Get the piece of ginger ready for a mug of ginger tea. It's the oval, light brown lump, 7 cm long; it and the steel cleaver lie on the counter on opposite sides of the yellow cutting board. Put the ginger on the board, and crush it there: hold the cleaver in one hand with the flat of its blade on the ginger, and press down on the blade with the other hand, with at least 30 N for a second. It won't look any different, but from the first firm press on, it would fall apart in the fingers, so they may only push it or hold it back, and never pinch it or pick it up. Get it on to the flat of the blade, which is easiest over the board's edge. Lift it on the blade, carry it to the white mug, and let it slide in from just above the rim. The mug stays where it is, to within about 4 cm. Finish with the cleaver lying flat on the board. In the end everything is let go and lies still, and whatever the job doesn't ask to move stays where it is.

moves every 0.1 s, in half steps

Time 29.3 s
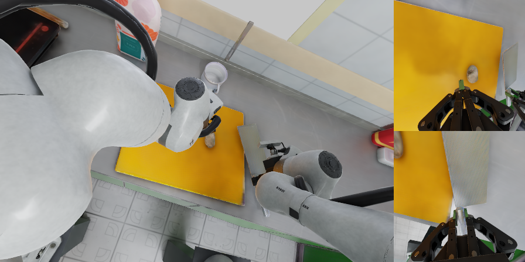C566 R616701273500600500598500522024e591548204 L560702313533594498594467495000e471564265

R523506480500536500490 L508520500
R515520486500526500490 L508518500
R508530494500514500490 L506514500
R504530498500508500490 L504508501
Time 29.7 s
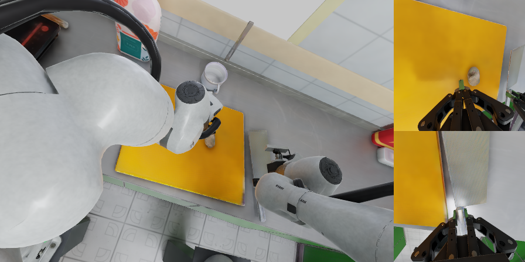C566 R619706270500600499600500505024e590549209 L561706313533594498594467495000e473566267

R500520500 L501506501
R500512503 L501506501
R496514502 L501506501
R496516502 L503504500
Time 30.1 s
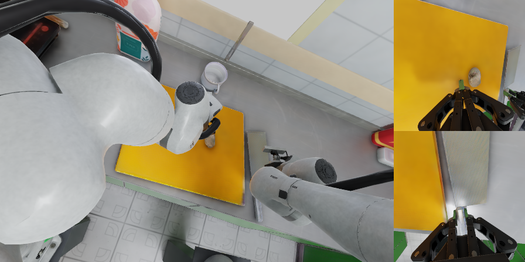C566 R618709270500600499600500504024e588550215 L561707313533594498594467495000e474567267

R497510503499500499490
R496506502 L500504500
R490504502 L500508500
R489504501 L500508500
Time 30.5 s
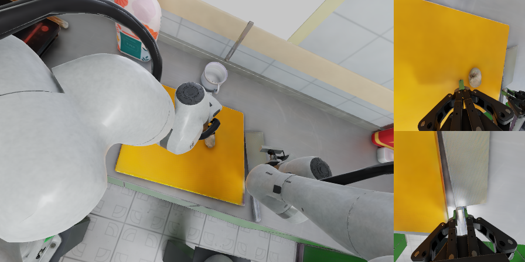C566 R617711270500600498600500505024e586551218 L561708313533594498594467495000e474567268

R494502500 L501504501
hold
hold
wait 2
L515500498
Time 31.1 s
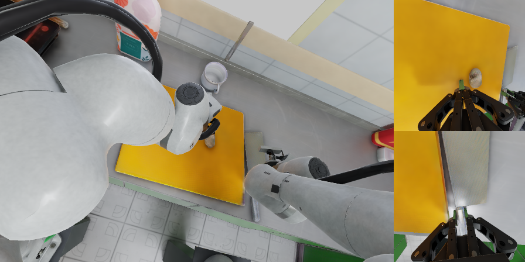C566 R616711270500600498600500504024e586551219 L561708313533594498594467495000e475568268

L532500497
L547500496
L550502499
L550502499
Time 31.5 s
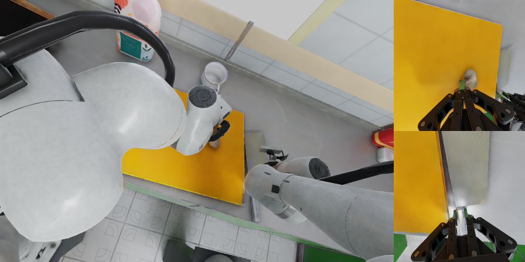C566 R616711270500600498600500504024e586551218 L571708312533594498594467495000e479570268

L550502499
L550500499
L550500502
L551500500
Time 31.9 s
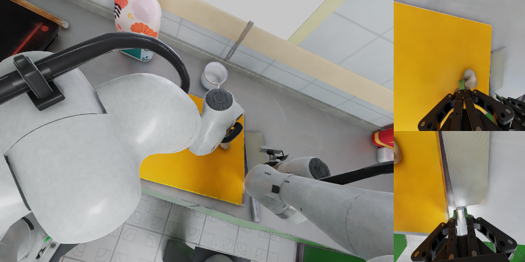C566 R616711270500600498600500504024e586551218 L581708312533594498594467495000e484574267

L551502500
L550500499
L550500499
L548500500
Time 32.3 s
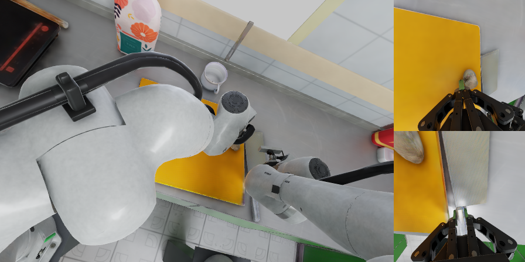C566 R616711270500600498600500504024e586551218 L592708311533594498594467495000e490579266

L551502500
L545500500
L543500501
L538500499
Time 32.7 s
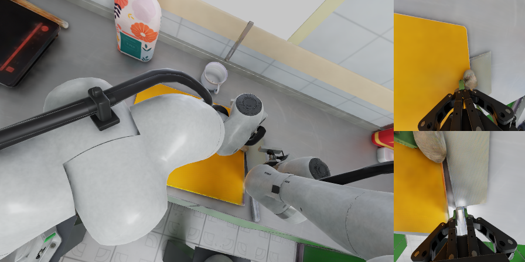C566 R616711270500600498600500504024e586551218 L601708311533594498594467495000e494584265

L538500499
L538500499
L537500501
L523500502
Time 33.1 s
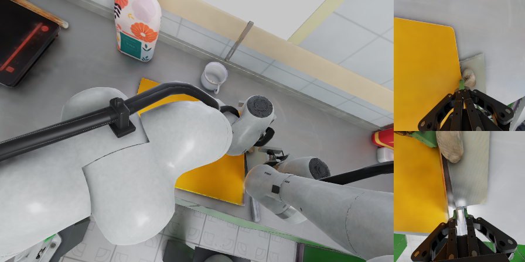C566 R616711270500600498600500504024e586551218 L608708310533594498594467495000e498589265

L518500500
L518498500
L524500500
L517502499
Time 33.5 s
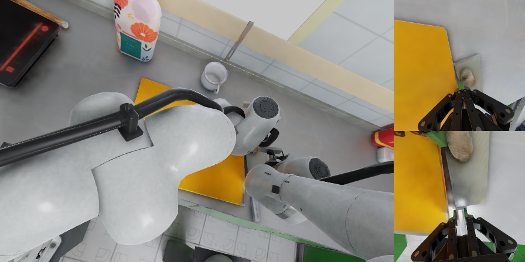C566 R616711270500600498600500504024e586551218 L612708310533594498594467495000e500592264

L513500501
L511498499
L516498501
L516500501
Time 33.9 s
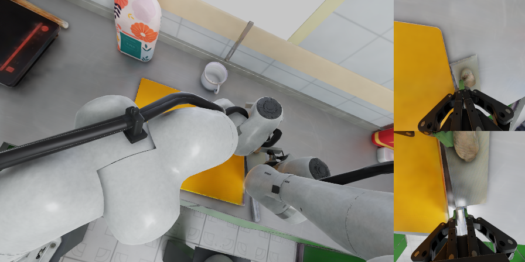C566 R616711270500600498600500504024e586551218 L615708310533594498594467495000e501593264

L514500502
L507500501
hold
hold
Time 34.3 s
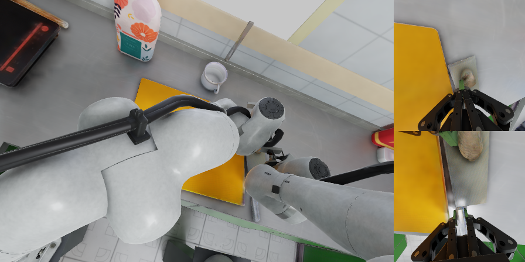C566 R616711270500600498600500504024e586551218 L616708310533594498594467495000e501595264

hold
hold
hold
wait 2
L482484500
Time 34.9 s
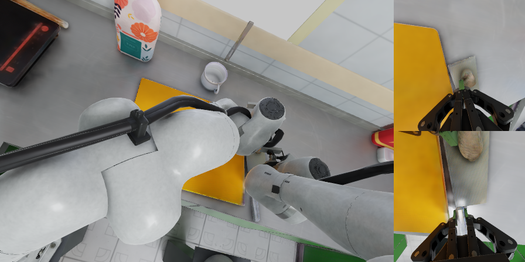C566 R616711270500600498600500504024e586551218 L616708310533594498594467495000e501594264

L462470501
L441460506503502500500
L437462510
L461482505503502500500
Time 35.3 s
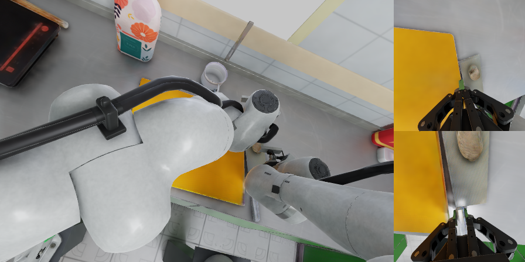C566 R616711270500600498600500504024e587550217 L605701312532595500595468494000e495583263

R501486501 L464482508507502498500
R501472501 L454478512510504498500
R501468499 L439472517510504498500
R501466496 L437468519508504500500
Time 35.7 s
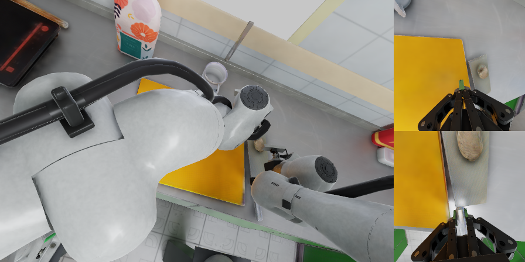C566 R617706271500600499600500504024e590549209 L596695316533594505594468490000e489575261

R503464500 L444472517511504499500
R501460501 L446476516511504499500
R501462511500494500490 L443472516510504498500
R497468521500490500490 L440472519510506498500
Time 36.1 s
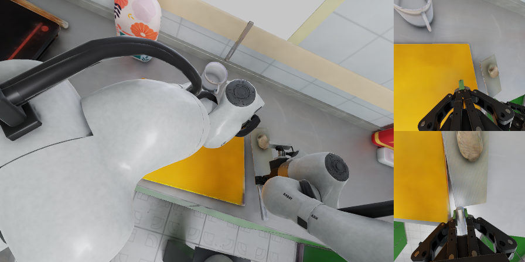C566 R617698272500600499600500507024e593548198 L584690320533594511594469485000e482568259

R494470527499490499490 L443474519510504498500
R492474536497486500490 L444472514510504498500
R488478549499480501490 L443472516511506499500
R489484554500480500490 L441472517511504499500
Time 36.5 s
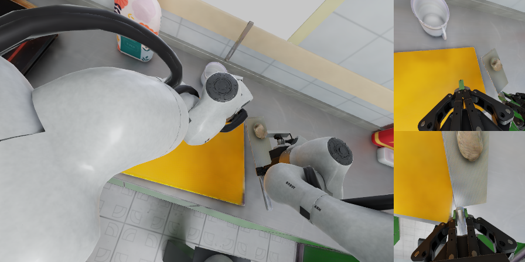C566 R615693281500600499598500519024e592548199 L572683324534592517593469479000e473561257

R490486553500480500490 L441472517510504498540
R489486554499480501490 L443472516510504498540
R487484553499480501490 L444474517510504498540
R489486554497480500490 L446472516510504498540
